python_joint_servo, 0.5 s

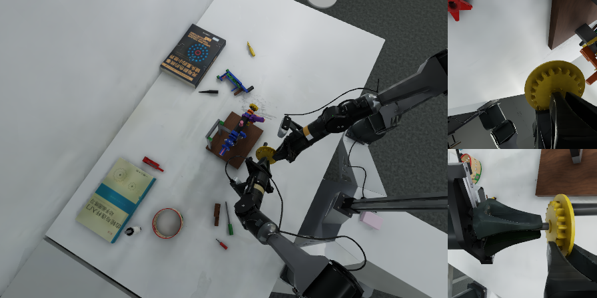R joints 45 87 -44 36 12 15, 253 -8 115, 36 54 -76, 8 -83 -55, 12. L joints -16 100 -47 -82 51 -14, 280 33 113, 8 -83 -56, 80 -28 53, 10. Camera 321 237 876, 13 -22 -97, -87 -49 0
right.servo_j([0.790, 1.517, -0.764, 0.632, 0.206, 0.268])
right.gripper.move(0.012)
left.servo_j([-0.274, 1.743, -0.817, -1.427, 0.896, -0.240])
left.gripper.move(0.010)

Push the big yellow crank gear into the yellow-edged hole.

right.servo_j([0.786, 1.517, -0.770, 0.617, 0.214, 0.281])
right.gripper.move(0.000)
left.gripper.move(0.022)
